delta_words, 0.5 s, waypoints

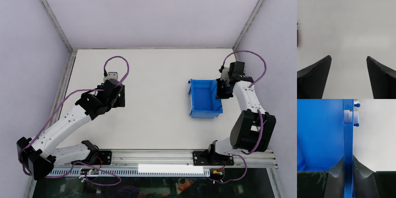R 362 838 478, -4 91 42, 100 6 -5, 8. L -170 763 426, 2 68 73, 100 1 -3, 57. Camera 939, -1 87 49, 100 1 0

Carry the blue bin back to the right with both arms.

R left 2 down 20 away 2 tipnear 1 ccw 2 tipleft 3 open 49 L left 3 down 1 away 1 tipaway 2 ccw 1 open 1
